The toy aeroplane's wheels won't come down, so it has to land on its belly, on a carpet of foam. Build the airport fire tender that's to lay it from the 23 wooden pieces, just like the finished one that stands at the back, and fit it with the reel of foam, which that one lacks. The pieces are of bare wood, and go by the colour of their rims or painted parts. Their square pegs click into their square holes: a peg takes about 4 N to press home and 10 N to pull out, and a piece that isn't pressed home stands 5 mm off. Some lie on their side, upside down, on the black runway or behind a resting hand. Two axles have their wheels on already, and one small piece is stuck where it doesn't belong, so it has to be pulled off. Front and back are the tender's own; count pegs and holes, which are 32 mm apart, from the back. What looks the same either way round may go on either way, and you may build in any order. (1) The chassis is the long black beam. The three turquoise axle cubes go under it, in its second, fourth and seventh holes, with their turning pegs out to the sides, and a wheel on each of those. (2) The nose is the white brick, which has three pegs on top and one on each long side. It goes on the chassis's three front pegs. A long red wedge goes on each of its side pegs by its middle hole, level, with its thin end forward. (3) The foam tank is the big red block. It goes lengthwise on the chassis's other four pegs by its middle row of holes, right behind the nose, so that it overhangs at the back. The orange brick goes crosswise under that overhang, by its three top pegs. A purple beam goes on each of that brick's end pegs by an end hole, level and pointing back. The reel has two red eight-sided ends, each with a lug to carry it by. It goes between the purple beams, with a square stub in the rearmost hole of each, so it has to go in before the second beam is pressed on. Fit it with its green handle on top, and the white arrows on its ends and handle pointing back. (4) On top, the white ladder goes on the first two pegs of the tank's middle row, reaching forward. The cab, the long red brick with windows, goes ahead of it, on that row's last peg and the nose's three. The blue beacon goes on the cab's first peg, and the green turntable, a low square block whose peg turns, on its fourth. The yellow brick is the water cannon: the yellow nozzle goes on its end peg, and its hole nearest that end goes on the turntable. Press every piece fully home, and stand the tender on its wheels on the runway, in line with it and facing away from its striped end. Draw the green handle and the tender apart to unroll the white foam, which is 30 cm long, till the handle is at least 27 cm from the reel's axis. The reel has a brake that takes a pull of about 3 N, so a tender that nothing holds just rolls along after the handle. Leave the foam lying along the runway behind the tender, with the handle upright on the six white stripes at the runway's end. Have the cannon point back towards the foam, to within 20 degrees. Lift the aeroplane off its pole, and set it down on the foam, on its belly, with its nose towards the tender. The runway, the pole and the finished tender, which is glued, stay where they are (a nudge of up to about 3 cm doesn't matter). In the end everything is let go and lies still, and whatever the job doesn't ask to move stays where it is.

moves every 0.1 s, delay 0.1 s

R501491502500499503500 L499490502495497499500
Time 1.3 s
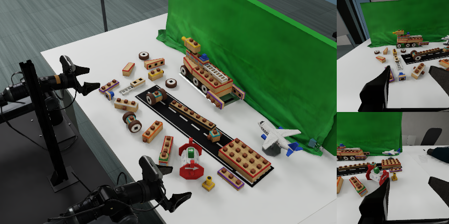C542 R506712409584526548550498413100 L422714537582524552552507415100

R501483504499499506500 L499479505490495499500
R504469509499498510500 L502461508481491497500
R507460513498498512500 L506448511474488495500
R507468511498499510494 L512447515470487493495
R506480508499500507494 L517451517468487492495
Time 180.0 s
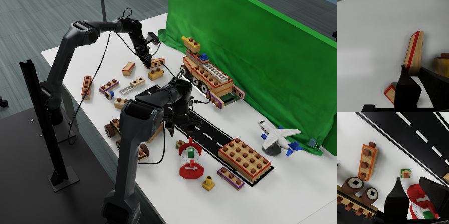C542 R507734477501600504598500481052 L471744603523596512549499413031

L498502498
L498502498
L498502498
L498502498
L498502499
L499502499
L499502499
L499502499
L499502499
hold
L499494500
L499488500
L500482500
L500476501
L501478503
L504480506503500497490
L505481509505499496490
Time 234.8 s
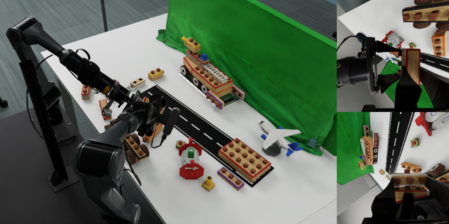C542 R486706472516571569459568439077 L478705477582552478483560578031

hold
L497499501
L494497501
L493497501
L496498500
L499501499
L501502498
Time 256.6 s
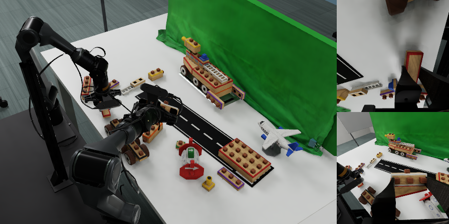C542 R492697474527548584595500470077 L433743524498598520407506463031

R500496497498491483490 L574477511500478457490
R500498497499494488490 L576471505495479455490
R500498497499496491490 L574467500490480455490
R500499496499496492490 L567462493484483457490
R500499496499497493490 L563458487480485458490
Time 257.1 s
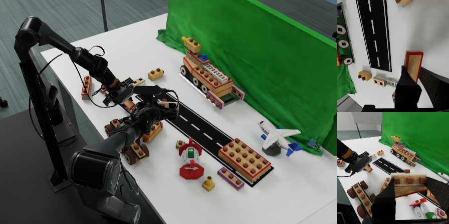C542 R491696474527545585596483479077 L457737526540589522432545442031

R500499496500497493490 L557453480475489460490
R500499497500497493490 L552448473471492461490
R500499497500497492490 L544445467468497464490
R500498497499497492490 L538442463465499466490
R500498496499496490490 L527441458460503471490
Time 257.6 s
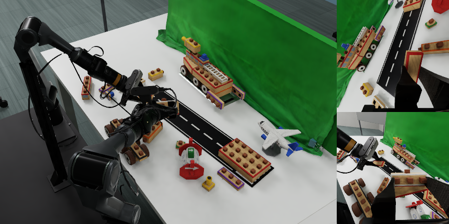C542 R491695474526544586595474484077 L476724517576565502464546419031

R499498496499495488490 L519440454459507475490
R498496496498491479490 L508440451458511480490
R497495497497488471490 L501441450458514483490
R496494496496485463490 L491442451458516488490
R496493496495484459490 L484444451458519491490
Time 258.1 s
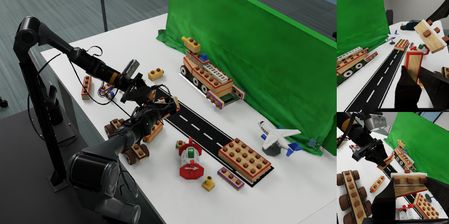C542 R490694474525539589583445501077 L480706495587531462459501409031

R496492495496485458490 L490453459467516494490
R496492495496486458490 L499460466476513496490
R494493495496485458490 L507471479487507496490
R492494495496485458490 L511478486493503496490
R492495495496487462490 L510481493496501496490
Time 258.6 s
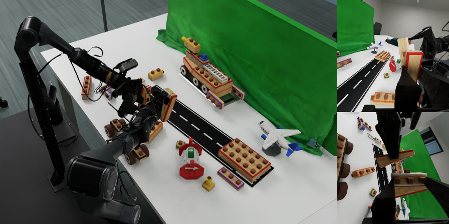C542 R488691474524531592542411519077 L477697483580515442446476419031

R492496495497488466490 L509482497497500496490
R495497496499493479490 L508482500497499496490
R498499497500497490490 L507483500498499496490
R500500497500499497490 L507484500498499496490
R500500497 L507484500498499496490
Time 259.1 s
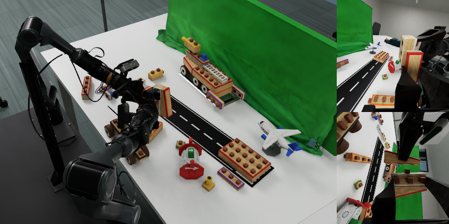C542 R486690473521526594505404526077 L478696482580514441445475420031

R500500497 L506487501498499497490
R501499497 L503492500
R501500497 L501495500
R500501498 L500498500
hold
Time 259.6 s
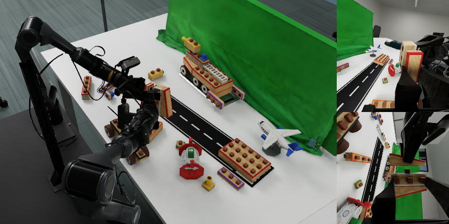C542 R486690473521526594506403526077 L480693482581511442445475420031

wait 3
L499498499499500499490
L499497499497500498490
L501497497498500498490
L503498495
L503501494
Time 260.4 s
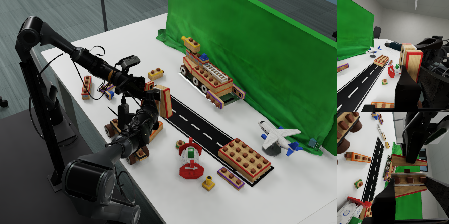C542 R486690472521526594505403526077 L480692482581508442446474420031

L504502496
L503502498
L502503499
L501503499
L501503499
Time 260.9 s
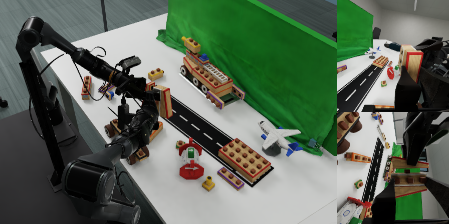C542 R486690472521526594505403526077 L481691481581508442445474421031

L501504499
L501503500
L500502500
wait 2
L497501502
L495502504
L494502504
L496502501
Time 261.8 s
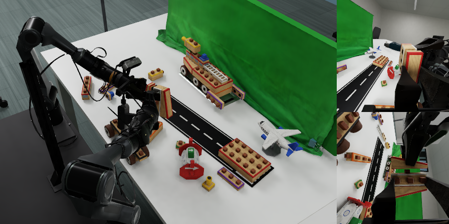C542 R486690472521526594505403526077 L481692481581508442445474420031

L499501498
L500499498
L501499498
L501499498
hold
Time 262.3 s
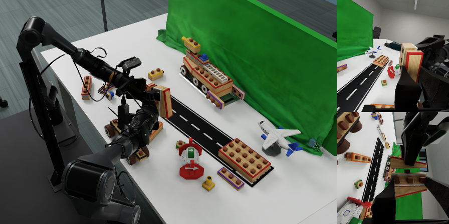C542 R486690472521526594505403526077 L481692481581508442445474420031

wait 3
L501500499
L502500498
L502500498
L503500499
L502500499
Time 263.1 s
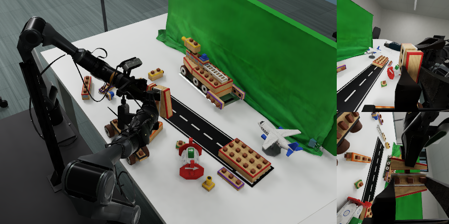C542 R486690472521526594505403526077 L482692480581508442445474421031

L502500498
hold
hold
hold
hold
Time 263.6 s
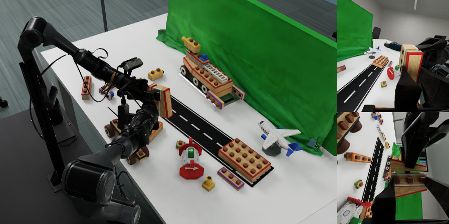C542 R486690472521526594505403526077 L483692480581508442445474420031

R499500501 L502499498
R497499501501499499490 L504498497
R495499502 L505498495500501500490
R492498503501497499490 L505497494
R491497504502496499490 L504496494
R488497505502495499490 L503496494498501499490
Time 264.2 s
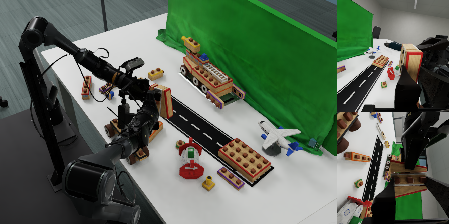C542 R486690472522526594506403525077 L484692479581509442445475420031

R486496506502495499490 L502495494498502498490
R486496506502495499490 L502495494498502498490
R485495507502494499490 L501494495498502498490
R485495507502494499490 L501494495
R485495507502494499490 L501493495
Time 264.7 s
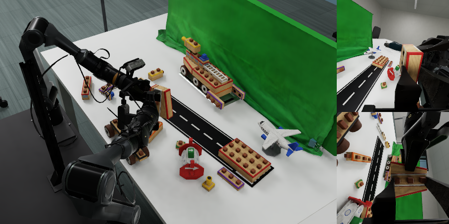C542 R486691472522526594506403525077 L484692479581509442445475420031

R485495507502494499490 L501493495
R485494507503494499490 L501493495
R485494507503494499490 L501493495
R485494507502494499490 L501493495
R485495507502494499490 L501493495
R485495507503494499490 L501493495
R485494507503494499490 L501493495
R485494507502494499490 L501493495
R485495507502494499490 L501493495
R485495507502494499490 L501493495
R485494507503494499490 L501493495
R485494507503494499490 L501493495
R485494507502494499490 L501493495
R488496505502495499490 L501495496499501499490
R491496504502496499490 L500496497
R493497503501497499490 L500497498
R496498502501498500490 L500498499500500500490
R498499501 L499498500
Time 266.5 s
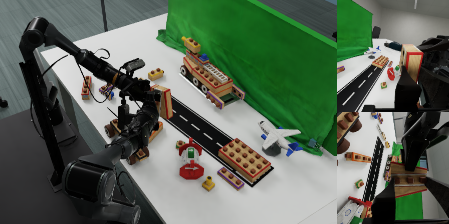C542 R486691472522526594506403525077 L484692479581509442445475420031

R500499500500500500490 L499500501501500501490
R500499500
hold
hold
L498500501500500501523
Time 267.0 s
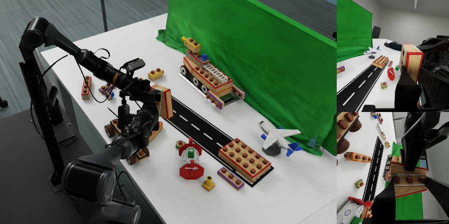C542 R487691472522526594506403525077 L485692479581509442445475420031

L499500501500500500523
L499500501500500500518
L499499501
hold
hold
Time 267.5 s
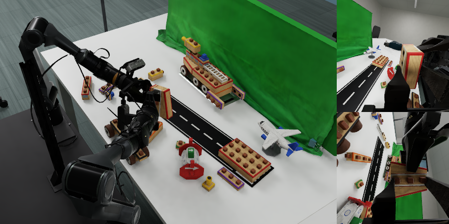C542 R486691472522526594505403525077 L484692478580510441445475420052

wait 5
L491500507
L482500514
R501499507499500504490 L476491525500498497500
R501499514498501507490 L474482532501496495500
R500501526495503513490 L481464540502492489500
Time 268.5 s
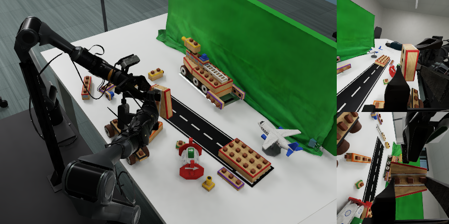C542 R486690473522526594508404525077 L479690485582509444447477418052

R499506535492504517490 L488452544503488486500
R498508535492505519490 L489445545505486483500
R497510531492505518490 L487442545506485482500
R498510522494504513490 L483439543508484481500
R499509515495503509490 L478438541509484481500
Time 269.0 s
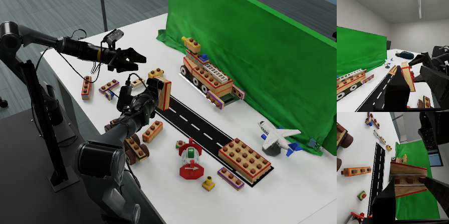C542 R485690486520539590530410532077 L472668506593492464463494407052

R499508510496502506490 L474440536509484482500
R498507509497501505490 L471443532510484483500
R497507511497501506490 L474454523509487486500
R497508513497502506490 L478463517507489489500
R493511522494503511490 L487478508505494493500
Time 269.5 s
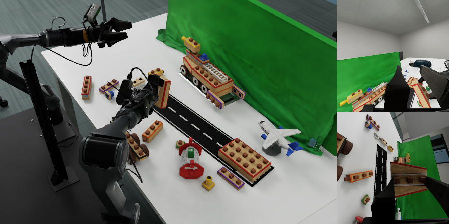C542 R484691489519543588536413534077 L462648519595476481484512402052

R489514530492504516490 L494488504502498496500
R484518535490506519490 L499494502
R481520535490506520490 L500495501
R479523533489507519490 L500495500
R478524531488506517490 L500495500
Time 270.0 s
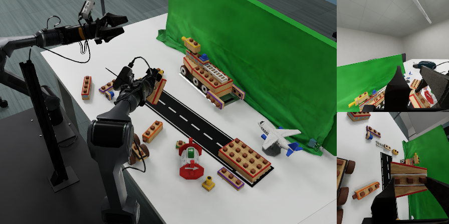C542 R478695502514555582556427540077 L460645520595473484487515402052

R475526529488507518490 L500496501
R473527527488507517490 L500497501
R471528524488507517490
R471528522488507516490
R469529520488507515490
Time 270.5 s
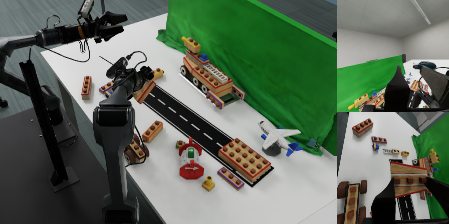C542 R467704514507569572574448543077 L460644520594471483487516402052

R468530518487507514490
R467531515487506513490
R467531512487506513490
R466531509487506512490
R465531507486506511490
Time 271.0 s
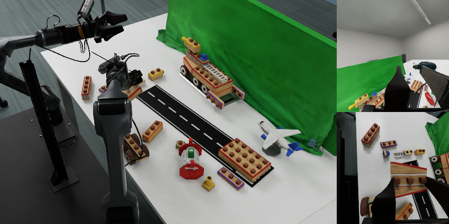C542 R454714521499580559586470542077 L459644520594471483487516402052

R464532505486506510490
R464533503486506510490
R465533500486506509490
R465532498486506509490
R470529496487505507490
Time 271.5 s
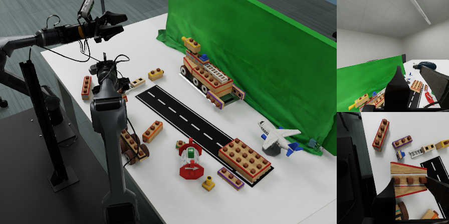C542 R438727523492589544593491536077 L459644520594471483487516402052

R474525495488504506490
R484518495492502503490
R492511495495501502490
R498507497
R500505498
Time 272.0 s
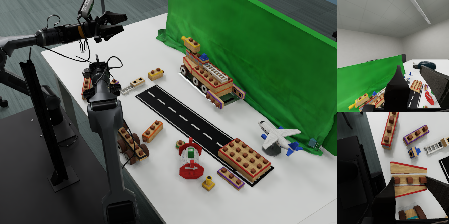C542 R430732522489592537594498534077 L459644520594471483487516402052

R501505498
R501506498
R501505498
R501503499
hold
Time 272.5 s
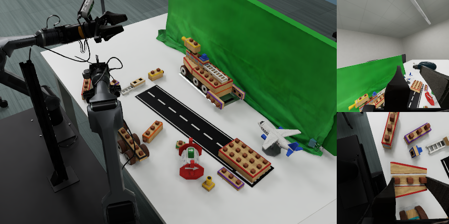C542 R430733522489593535594499534077 L459644520594471483487516402052

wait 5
R500505500
R501508500
R501511500
R501513500
R501511500
R500511500
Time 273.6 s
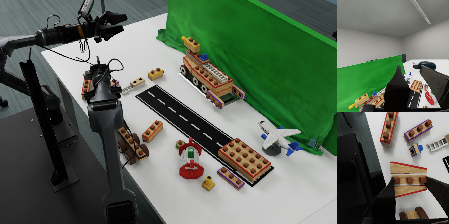C542 R431735522489593535594499533077 L459644520594471483487516402052

R499511501
R499510501
R499508500
R499506500
R499504500
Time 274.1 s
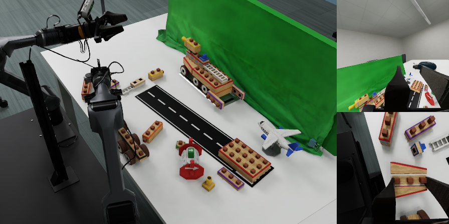C542 R431738522489593535594499533077 L459644520594471483487516402052

R499504500
R499503500
R500503499
R500502499
hold
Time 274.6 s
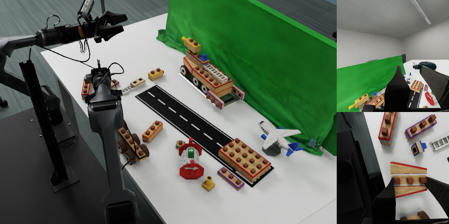C542 R431738522489593535594499533077 L459644520594471483487516402052

hold
R499500500500500500523
R499500500500500500523
R500500499500500500518
hold
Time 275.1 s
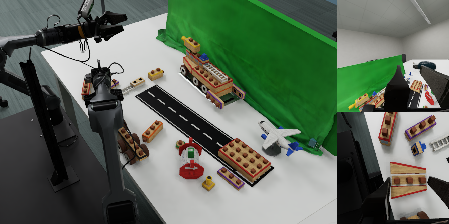C542 R431738522488593535594499533097 L459644520594471483487516402052

hold
hold
hold
hold
hold
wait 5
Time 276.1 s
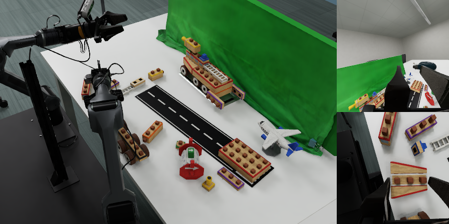C542 R431739522488593535594499533098 L459644520594471483487516402052

hold
R501491496 L504502512503493501500
R503481492499500499500 L509504524505486501500
R515473491499503499500 L514512544509475505507
R528470492499505500500 L517519560512466509507
R550480499500510500500 L516533567514463517509
R567491505499514500500 L514543567515463524506
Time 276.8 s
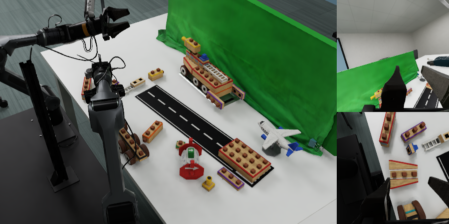C542 R435729520489593536595499531098 L463646534597476507513526404060

R576500505499516500500 L508554559515468531508
R577503503499516500500 L504562551514473535505
R576503500499516500500 L498568538512480538507
R575502498500516500500 L495568527511486540505
R571501495500515500500 L495550515507492530500
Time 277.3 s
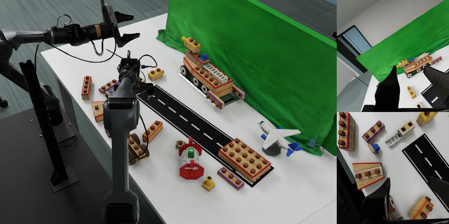C542 R465728522497593537600499509098 L465669557589513545531554422072

R567501493500514500500 L496533507504496520500
R555500493500512500500 L497524501503498515500
R544501493500509500500 L497523499502500514500
R525501496500505500500 L492539496503502525508
R512500498 L493534495503503522508
